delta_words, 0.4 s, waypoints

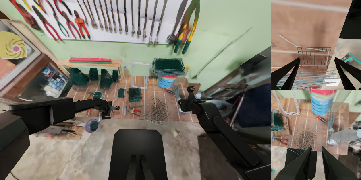R 300 498 196, -3 85 53, 100 -1 7, 29. L -236 713 190, -1 100 -1, 6 -1 -100, 98. Base. Camera 733, -1 86 50, 100 1 0

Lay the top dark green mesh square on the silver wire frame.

R right 0 open 1 L left 5 up 64 tipaway 0 open 1
